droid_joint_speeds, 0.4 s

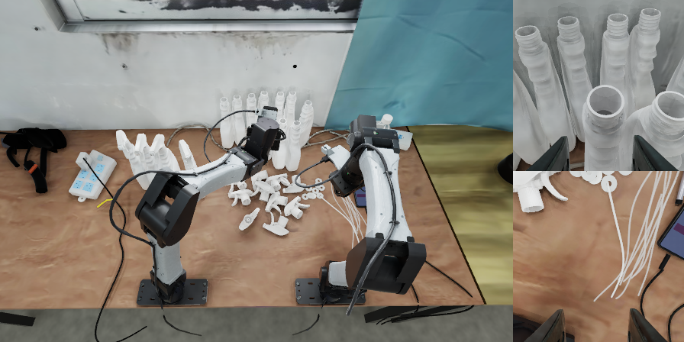R joints -8 78 81 -86 0 -37, 233 -260 214, 11 -1 -99, 48 -87 6, 40. L joints -39 106 75 7 -27 -11, 465 -51 215, 92 -17 -37, -18 -98 0, 38. Camera -153 -7 899, 55 -1 -84, -1 -100 1

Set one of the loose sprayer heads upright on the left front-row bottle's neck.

[0.00, 0.00, 0.00, 0.00, 0.00, 0.00, 0.60, 0.03, 0.10, 0.12, -0.02, 0.02, 0.01, 0.61]
